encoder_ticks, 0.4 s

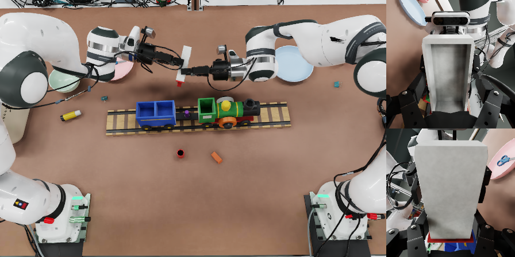R joints 8 41 31 -110 109 121 -97, 468 57 190, -2 100 -1, 50 1 -86, 61. L joints -23 31 0 -111 -92 103 80, 494 57 208, -21 -96 -16, -51 -3 86, 80. Camera -94 16 1035, 36 1 -93, -1 -100 -1
2139,2516,2396,802,3283,3430,940,61,1790,2406,2045,787,1000,3224,2957,80

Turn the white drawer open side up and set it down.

2139,2516,2396,802,3283,3430,940,21,1792,2418,2040,795,989,3222,2961,80
